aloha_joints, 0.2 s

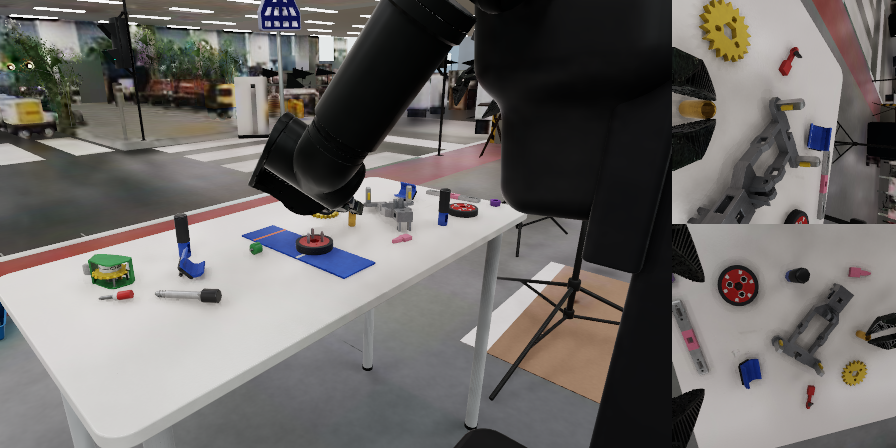R joints 41 -72 -53 -103 -6 4 79, 389 -512 261, 31 26 -91, 95 -15 28, 95. L joints -40 10 -58 -70 22 21 -24, 508 -178 45, 30 -81 -50, -94 -35 0, 19. Camera -232 644 403, 65 -68 -34, -72 -70 0
[-0.705, 0.176, -1.013, -1.213, 0.379, 0.359, -0.426, 0.21, 0.709, -1.259, -0.923, -1.795, -0.113, 0.078, 1.379, 1.00]

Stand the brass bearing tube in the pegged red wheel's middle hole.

[-0.715, 0.241, -0.985, -1.404, 0.423, 0.511, -0.407, 0.00, 0.709, -1.259, -0.923, -1.795, -0.113, 0.078, 1.379, 1.00]
